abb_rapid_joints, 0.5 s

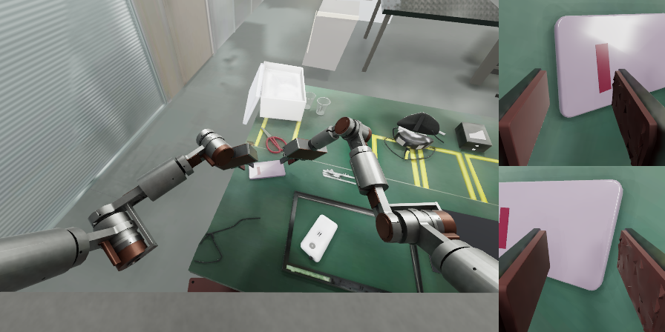R joints 144 -89 -93 -41 32 81 -12, 656 -163 59, 21 49 -85, 26 -86 -43, 36. L joints -123 -102 140 -66 -18 65 -53, 625 4 63, 32 -41 -85, -3 -90 43, 35. Torso joints 27. Base. Camera 64 0 777, 62 0 -79, 0 -100 1
T_ROB_R: MoveAbsJ [143.9,-88.8,-92.7,-40.6,32.1,81.4,-12.5], vmax, fine, tool0;
T_ROB_R: g_MoveTo 35.6;
T_ROB_L: MoveAbsJ [-122.9,-102.2,139.8,-65.9,-18.2,64.6,-53.1], vmax, fine, tool0;
T_ROB_L: g_MoveTo 34.8;
Set_torso [26.9];
Set_base [0.0,0.0,0.0];

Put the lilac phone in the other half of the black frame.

T_ROB_R: MoveAbsJ [143.9,-88.8,-92.7,-40.0,32.1,80.9,-12.6], vmax, fine, tool0;
T_ROB_R: g_MoveTo 34.0;
T_ROB_L: MoveAbsJ [-122.5,-102.1,139.7,-65.1,-17.8,62.7,-53.6], vmax, fine, tool0;
T_ROB_L: g_MoveTo 34.2;
Set_base [-0.1,-0.2,0.0];
